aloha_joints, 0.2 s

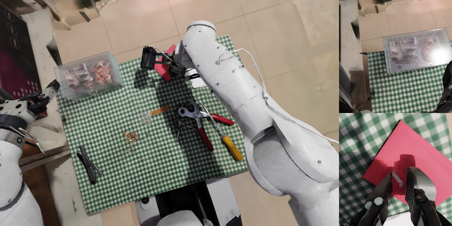R joints -24 -85 33 -20 -65 -46 40, 564 -123 17, 15 30 -94, 91 -42 1, 17. L joints 69 -77 -85 -106 72 0 -60, 559 241 250, 81 -14 -57, -16 -99 2, 120. Camera 374 -71 683, 3 0 -100, -29 -96 -1
[1.210, -1.339, -1.491, -1.842, 1.254, 0.003, -1.055, 1.00, -0.422, -1.487, 0.583, -0.345, -1.134, -0.807, 0.695, 0.14]

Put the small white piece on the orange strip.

[1.210, -1.339, -1.491, -1.842, 1.254, 0.003, -1.055, 1.00, -0.422, -1.489, 0.582, -0.333, -1.134, -0.814, 0.691, 0.00]
